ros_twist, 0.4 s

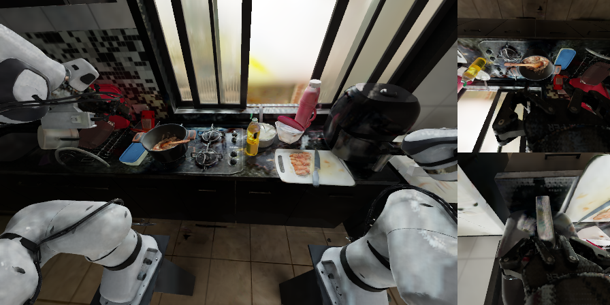R 466 -726 151, 64 0 -77, 0 100 0, 39. L 353 445 414, 51 -1 -86, -3 100 -3, 87. Camera -107 -5 717, 70 7 -71, 6 -100 -4

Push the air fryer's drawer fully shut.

right_twist: {linear: {x: 0.062, y: 0.000, z: 0.000}, angular: {x: 0.00, y: 0.00, z: 0.00}}
right_gripper: {position: 0.000}
left_twist: {linear: {x: 0.000, y: 0.000, z: 0.000}, angular: {x: 0.00, y: 0.00, z: 0.00}}
left_gripper: {position: 0.087}
